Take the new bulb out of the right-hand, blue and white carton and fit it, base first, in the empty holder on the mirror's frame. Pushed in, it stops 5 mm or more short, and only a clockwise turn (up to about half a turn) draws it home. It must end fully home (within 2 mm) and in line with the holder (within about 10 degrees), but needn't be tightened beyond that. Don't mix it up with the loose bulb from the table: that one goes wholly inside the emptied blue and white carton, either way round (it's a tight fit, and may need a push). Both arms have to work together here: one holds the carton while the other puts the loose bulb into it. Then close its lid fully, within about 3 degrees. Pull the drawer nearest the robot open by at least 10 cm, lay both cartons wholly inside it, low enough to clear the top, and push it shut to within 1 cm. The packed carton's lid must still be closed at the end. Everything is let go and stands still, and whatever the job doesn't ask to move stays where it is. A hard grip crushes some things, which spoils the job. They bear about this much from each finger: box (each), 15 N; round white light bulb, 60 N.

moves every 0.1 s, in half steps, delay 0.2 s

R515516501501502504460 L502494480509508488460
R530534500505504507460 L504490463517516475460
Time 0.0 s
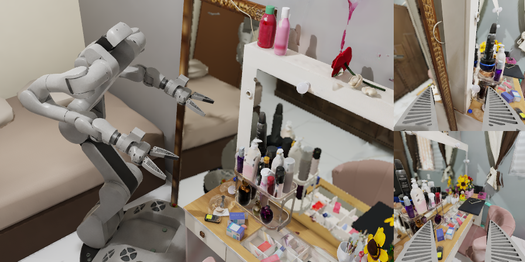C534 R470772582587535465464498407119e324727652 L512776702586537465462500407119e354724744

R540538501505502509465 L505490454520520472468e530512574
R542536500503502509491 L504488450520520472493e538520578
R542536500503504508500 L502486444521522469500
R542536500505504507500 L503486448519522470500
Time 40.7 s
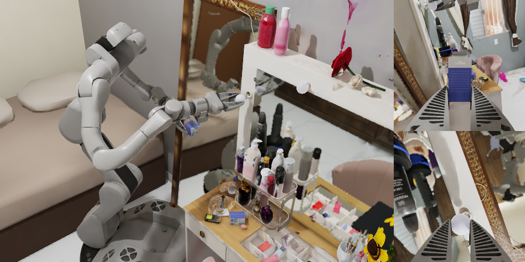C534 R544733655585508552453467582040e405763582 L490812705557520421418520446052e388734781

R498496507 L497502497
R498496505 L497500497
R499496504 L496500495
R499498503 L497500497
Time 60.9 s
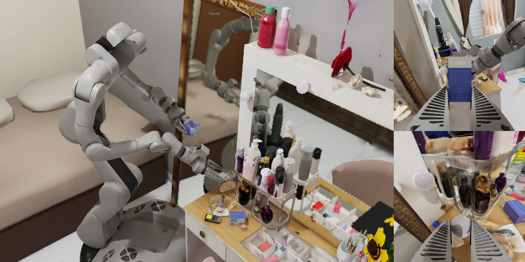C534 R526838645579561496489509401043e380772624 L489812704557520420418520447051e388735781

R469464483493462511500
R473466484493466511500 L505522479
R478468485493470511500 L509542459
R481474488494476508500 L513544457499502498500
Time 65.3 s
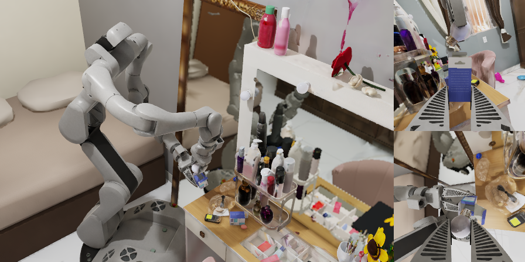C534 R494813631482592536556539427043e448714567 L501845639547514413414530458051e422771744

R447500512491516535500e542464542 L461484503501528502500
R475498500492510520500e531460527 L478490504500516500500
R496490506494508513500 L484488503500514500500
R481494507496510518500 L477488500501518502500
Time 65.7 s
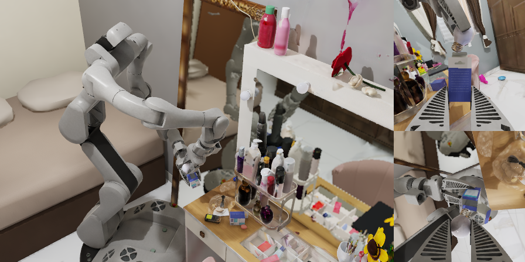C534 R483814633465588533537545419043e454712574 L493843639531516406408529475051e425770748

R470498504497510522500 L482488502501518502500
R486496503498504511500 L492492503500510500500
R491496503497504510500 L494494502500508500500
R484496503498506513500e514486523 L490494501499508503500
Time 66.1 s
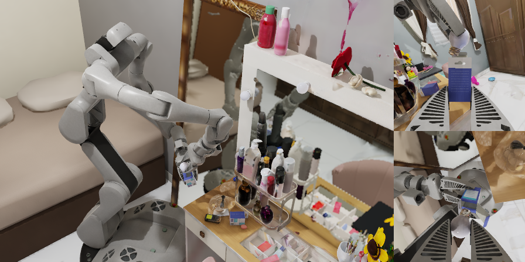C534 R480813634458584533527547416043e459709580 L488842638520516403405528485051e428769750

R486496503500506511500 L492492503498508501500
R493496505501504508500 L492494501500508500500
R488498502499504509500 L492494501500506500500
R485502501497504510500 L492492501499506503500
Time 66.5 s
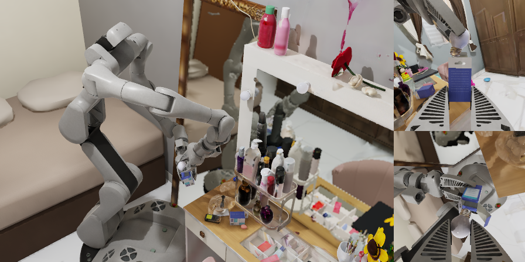C534 R478812635453581535520549415043e461707584 L486841638514516402404527491051e430768751

R486498503500504511500 L492494501499508503500
R492498501500502506500 L501494502
R497500497 L505496502
R497500497 L503496501
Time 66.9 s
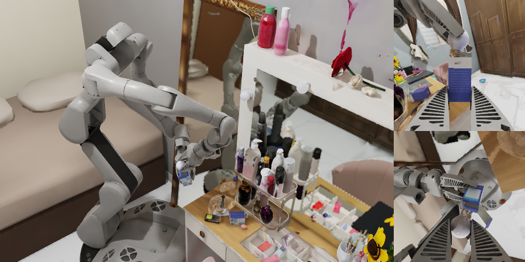C534 R476812635449578536515550414043e462708587 L484840638508517402404526496051e432768751

R497500497 L503496501
R497500497 L503496501
R497500497
R497500497
hold
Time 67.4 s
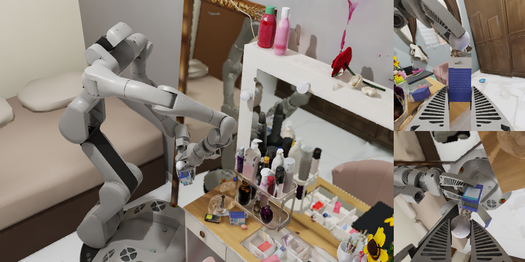C534 R476813635449578536515549414043e463708587 L484840638508516402404526496051e432768751

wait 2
R503508501
R505518502
R503518501
R499518504e508496516
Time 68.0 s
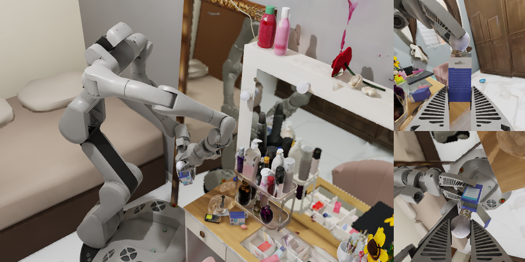C534 R476813635449578536515549414043e463708588 L484840638508516402404526496051e432768751

R503518503e509492518
R513514508
R510508509
R503510503
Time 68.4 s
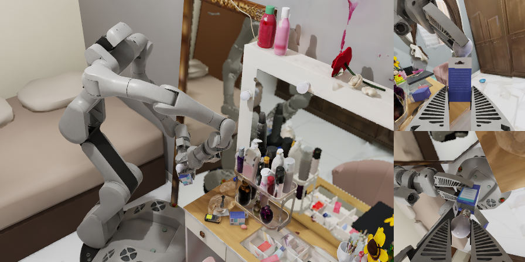C534 R476816635448577536514549414043e464709591 L484840638508516402404526496051e432768751

R503514501e505496515
R503516501e506496517
R510512509
R507508508
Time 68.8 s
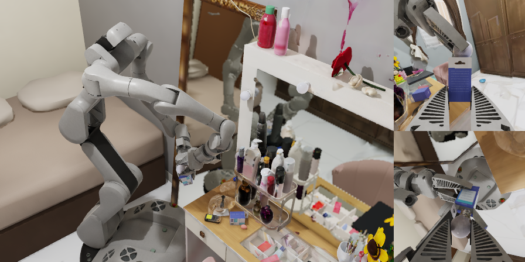C534 R476818635448577536513549414043e464709593 L484840638508516402404526496051e432768751

R501506504
R500504500
R500504500
R500504500
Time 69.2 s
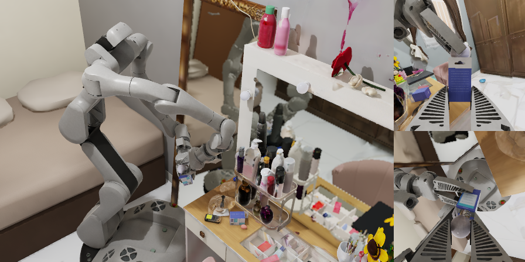C534 R477819636448578536514549414043e465709594 L484840638508516402404526496051e432768751

hold
hold
hold
hold
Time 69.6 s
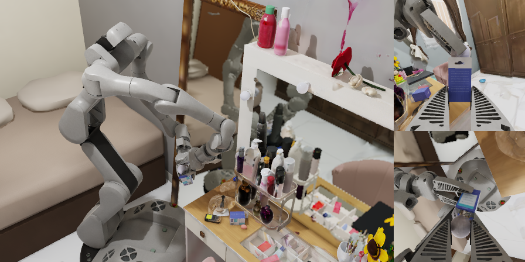C534 R477819636448578536515549414043e465709595 L484840638508516402404526496051e432768751

R500502500500500500514
R500500500500500500508
hold
hold
hold
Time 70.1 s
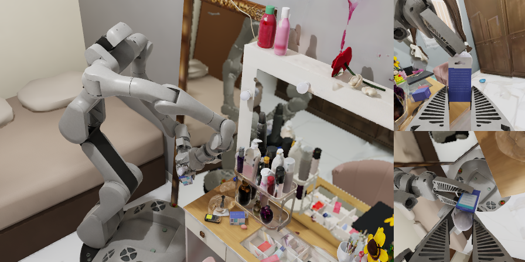C534 R477820636448578536515549414052e465710595 L484840638508516402404526496051e432768751

hold
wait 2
R497482499
R494462496
R502468499
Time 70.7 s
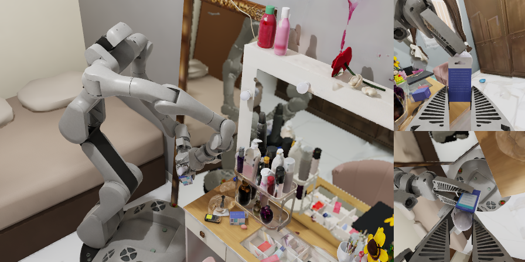C534 R477819636448578535515549414051e465709594 L484840638508516402404526496051e432768751

R506484500
R501496504
R501496504
R501496504
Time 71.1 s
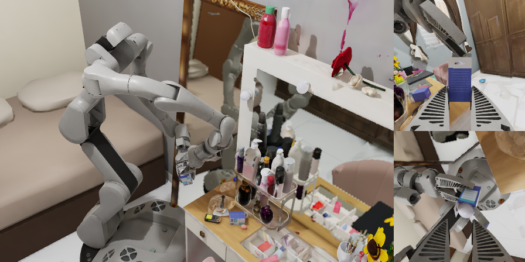C534 R476816635448578535515549414051e465705592 L484840638508516402404526496051e432768751

R504496505
R501496504
hold
hold
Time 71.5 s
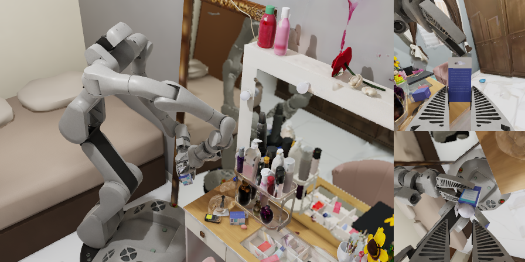C534 R477815635448578536515549414051e465704592 L484840638508516402404526496051e432768751

hold
hold
R515500495500502483460 L511504496501494504500
R528500490501502468460 L521506495500488506500
R544496480502504459475 L523510492501484508500
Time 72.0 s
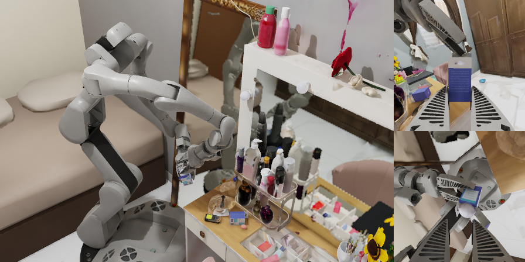C534 R477815636449578536515549414041e464702590 L485840638509516402404526496051e432768751

R547492482504506458500 L523512492501484510500
R546494486504506458500 L520514491503486509500
R544498487506506458505 L520514491503486509500
R542502485507506459505 L520516491503486509500
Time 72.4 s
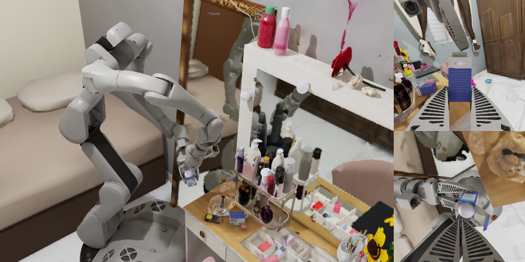C534 R483816633472588537526545414001e457688574 L490841637518517403403521485051e427769751

R542506485508506461500 L520518491501486510500
R542510487509506461500 L520518491501486508500
R540512486509506461500 L522520490503486508500
R538516489512508462500 L522524490503486509500
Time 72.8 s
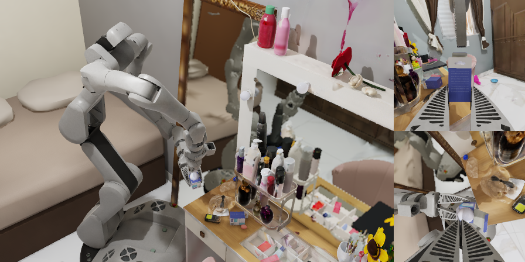C534 R491817631498591542536540415001e444683560 L495843636527520406404515476051e423769749

R540518492512508462500 L522522490503486509500
R535526492513508464500 L522524490503486509500
R532530493515506465500e432572469 L522526490501486510500
R529536492515508465500e436584476 L522528490501486508500
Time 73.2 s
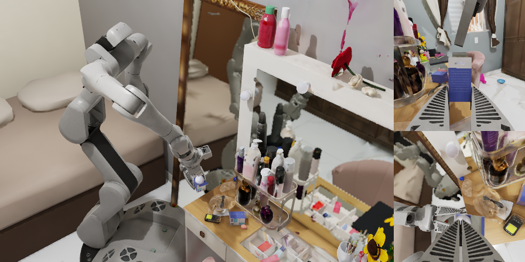C534 R499820628525584548543534417001e431689551 L500847634535523409406509466051e421770746

R529538492516510467500 L524532489503486508500
R528540494518510466500 L526532489503488509500
R528544494518508466500 L526532489503486509500
R522550496518508466500 L526532491503486509500
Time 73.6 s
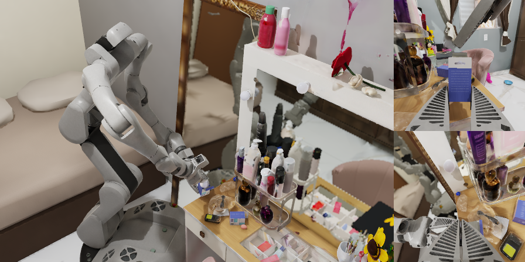C534 R507825626547570553548531418001e421704547 L505852633543526413410503457051e420771742

R518552498518508468500 L524532489501486510500
R496552506511504483500 L514528493501492504500
R480552509 L504524494
R487532511 L501516496
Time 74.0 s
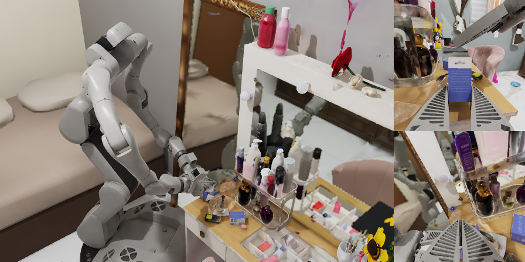C534 R515833624565551557550528418001e417722551 L510858632549530418414498448051e421772737

R494524508 L501510496
R493522509e491524510 L501506496
R493520509e491524510 L499502496
R484528508 L499500496
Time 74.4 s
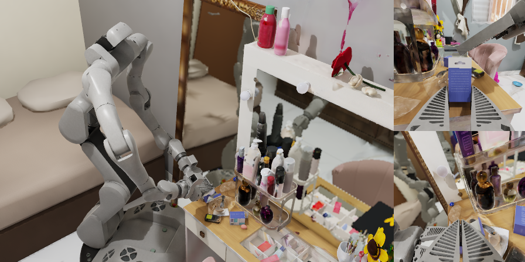C534 R514839625565549557550528418001e416729554 L510861631550530419415498447051e425773735

R484528510 L497500497
R487518511 L499500496
R488516508
R488518508
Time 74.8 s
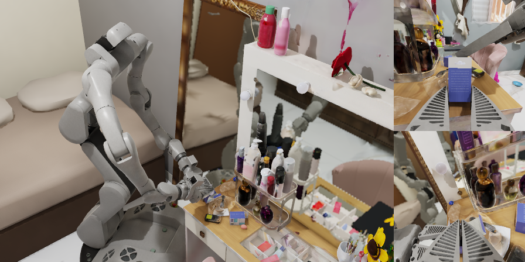C534 R513842626566549557550528418001e416732555 L510862631550530418415498448052e426773735

R489518510
R491516510
R490516508
R492514507
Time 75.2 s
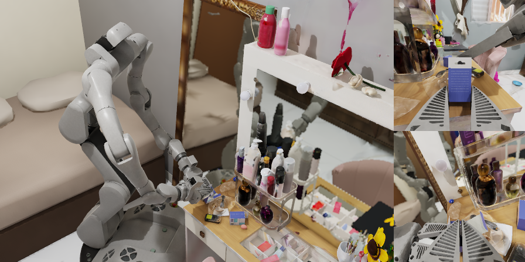C534 R512845627565549557550528418001e416734556 L510862631549530418415499448052e426773735

R492512507
R492508507
R493506505
R493504505
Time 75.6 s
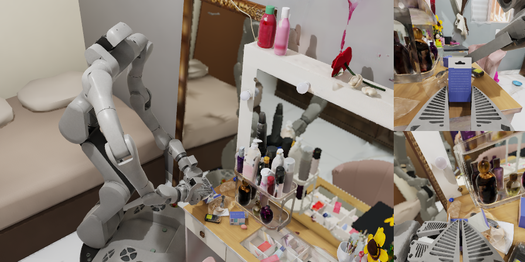C534 R512846627565549557550528418001e416736557 L510862631549530418415499448052e426773735

R493504505
R493504505
R493504505
R493504505
R495504504
R494504502
R494504502
R495502504
R495502504
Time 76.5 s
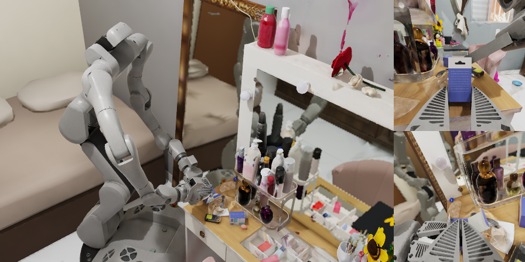C534 R512847627566549557550528418001e415736557 L510862631549530418415499448052e426773735

R496504501
R496504501
R494502502
R494502502
R496504501
R501476491502500499500
R505450479503500497500
R516440456504504488500
R522446443506506481500
R519460451507506483500
R517472447507508485500 L498492501
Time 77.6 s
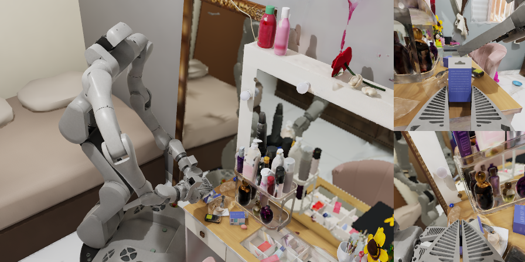C534 R513838623568544558550529419001e413733555 L510861631549530418415499448052e425773735

R523472439509508482500 L498484501
R515484452506506487500 L496490501
R508526470e487546530 L497492503
R514552474e496566550 L497486503
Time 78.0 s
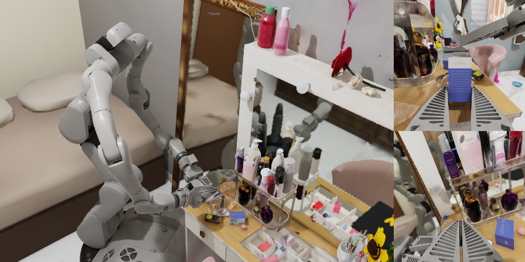C534 R518832612576533557550528418001e409738557 L511859630549529418414500448052e423772736

R503564478 L498488505
R487562507 L498498505
R485556522 L497504503
R477530536 L499502503
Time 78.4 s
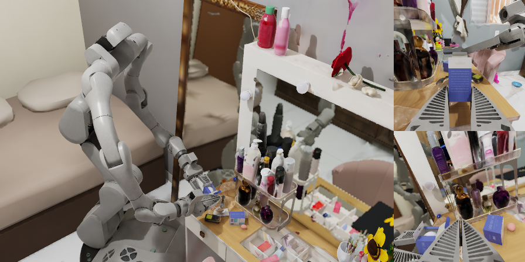C534 R521840607577531556550527417001e408747564 L510856630549529418414500448052e420772737

R474500541 L499502504
R478468533 L499504504
R490448519
R492446520
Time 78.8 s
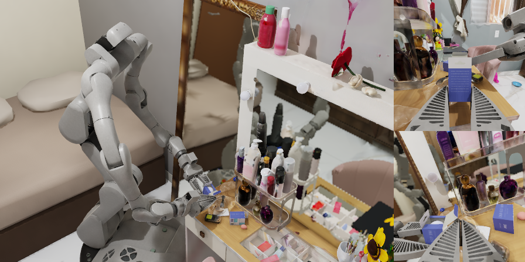C534 R515845614576532557549528418001e407750566 L510856630549530418414499448052e419772737

R489454523
R493470517e486482484
R495484515e485496495
R486502515
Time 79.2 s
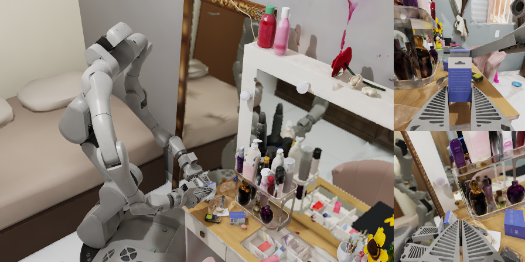C534 R512837620576532557550528418001e406743560 L510856631549530418415499448052e419772737

R478506522
R483504519
R489500512
R491502510
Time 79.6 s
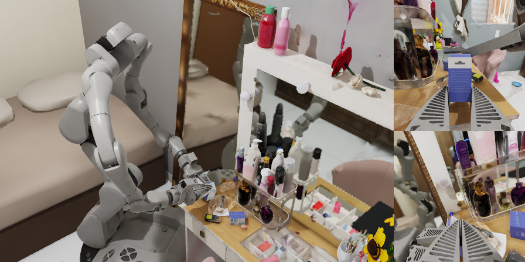C534 R511836623576532556549527417001e404743559 L510857631549530418415499448052e419772737

R491504510
R489506512
R489506512
R491506510
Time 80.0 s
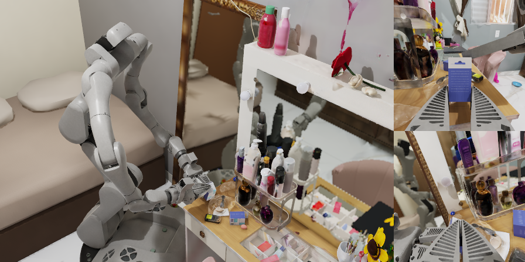C534 R510837625577531556549528417001e404743559 L510857631549530418415499448052e419772737

R492506507
R493504505
R495500504
hold
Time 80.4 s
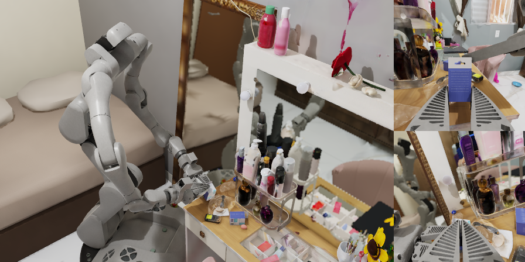C534 R508838626576532556549528417001e404744560 L510857631549530418415499448052e419772737

hold
hold
hold
hold
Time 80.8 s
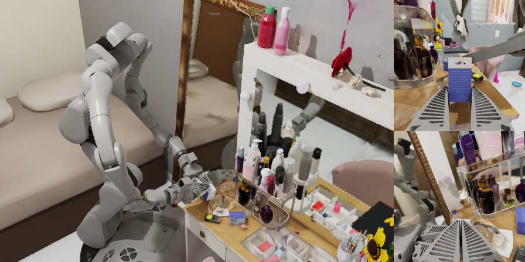C534 R508838626576532556549528417001e404744560 L510857631549530418415499448052e419772737

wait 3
R500504500
R500508500
R499510503
R501504502
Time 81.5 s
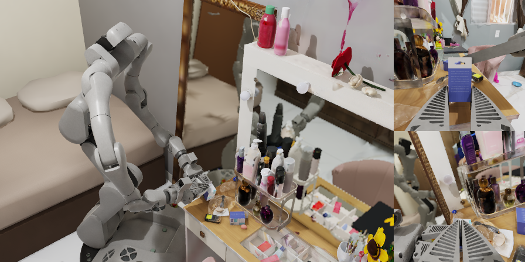C534 R508839626576532556550527418001e404744560 L510857631549530418415499448052e419772737

hold
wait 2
R500504500
R501508502
R500506500
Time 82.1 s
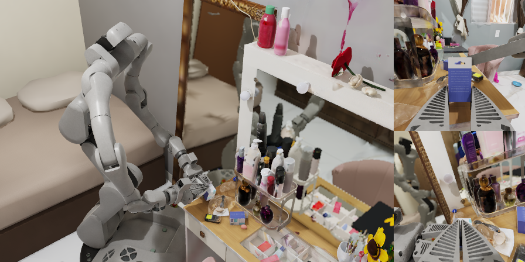C534 R508839627576531557550527418001e404745561 L510857631549530418415499448052e419772737

R498504501
R499504503
R498504501
R496502501
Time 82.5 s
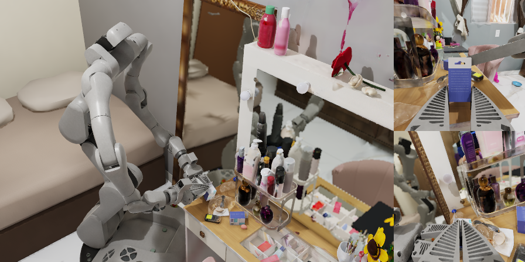C534 R508840627577531556550527417001e404745561 L510857631549530418415499448052e419772737

R497502503
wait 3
R482490479497498503540
R466476457493498505540
R468476452493498505532
R479492442484496508514
R484510431475492513506
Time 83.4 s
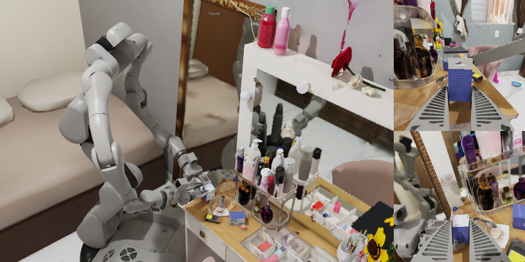C534 R503838623575534557550527418040e402740557 L510857631549530418414499448052e419772737

R498504441480494509500
R502502440479494507500e486460479 L489492504510504503500
R488514434475492513500e482454479 L478482504517508507500
R497508442480498509500 L472492506515506507500
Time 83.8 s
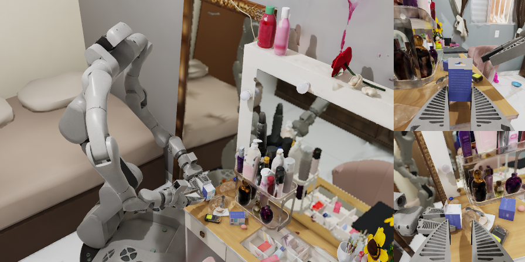C534 R498840613568548555553520418049e400730551 L510856631549530418414499448052e418772738

R497506444480496509500 L467496509515506507500
R484516438476492515500 L462492507520510508500
R498506446480494509500 L472492506517508507500
R500504445480494509500 L473492507517506507500
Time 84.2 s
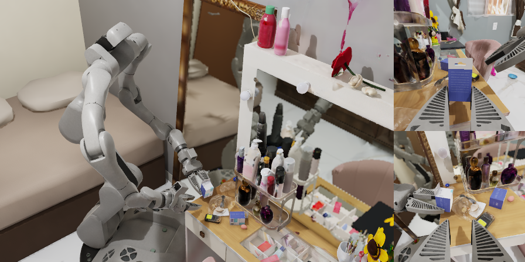C534 R494844603560562550555513418049e398723548 L507852631544540420412501452052e409770741

R486516437475492513500 L469488509520508508500
R495508449480494509500 L475492509515506507500
R499510449480494509500 L476492511515506507500
R490524440476490515500 L469488509520508508500
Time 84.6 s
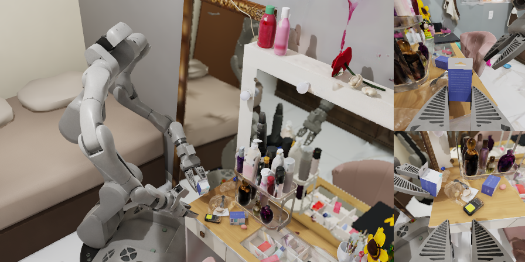C534 R491847593552574543559506420049e398717546 L502848632538551423410502456052e404768743

R496516453481494511500 L477490508515506505500
R510528473485494505500e522510503 L481492511515506505500
R512548481486494507500e533526510 L476492511519506506500
R506554487488496508500 L480488509517506505500
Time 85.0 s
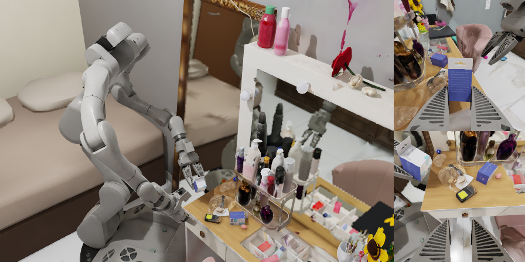C534 R489852584543583535563500422049e402714546 L498845633532560427408502461052e402767743

R504546501493498505500 L484492510512504504500
R513532508 L491496510510504505500
R517524511 L492496507510502503500
R517516511 L496496508509502501500
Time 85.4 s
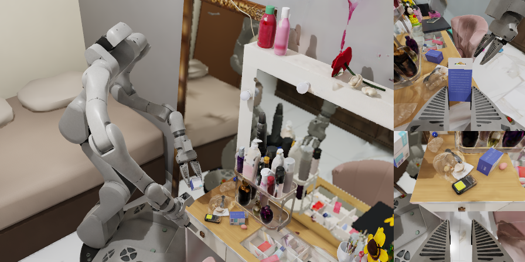C534 R490861582539587530565497424049e407719547 L493843633527568432406502465051e403768743

R516512509 L496498506507502502500
R515508507 L498500507
R515506505 L498500507
R515506505 L496500508504502501500
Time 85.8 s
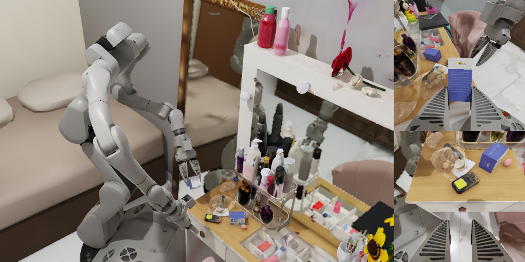C534 R491865583538588530565497424049e410722549 L492842634525571434406501466051e404768742

R515506505 L494502506507502502500
R515504507 L498502505506502500500
R515502505 L500500506
R511498502 L500502506
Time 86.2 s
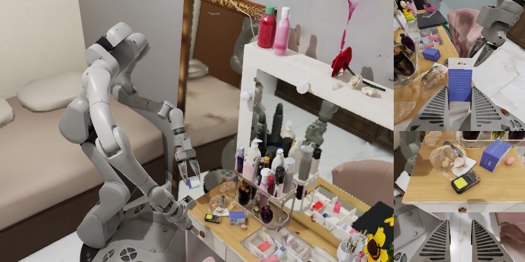C534 R492867584538588530565497424049e412724550 L491841634524572435406501467051e405768742

R511494500 L500504506
R511494500 L500506506
R511494500 L500506506
R511494500 L499504504
R509494501 L499502503
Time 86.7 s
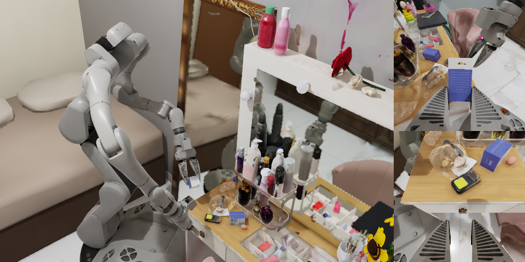C534 R492868585538587530565497424049e412725550 L491841634524573436406502467051e405768742

R506496500
R504498499
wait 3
R513520508
R524538513
R516544520
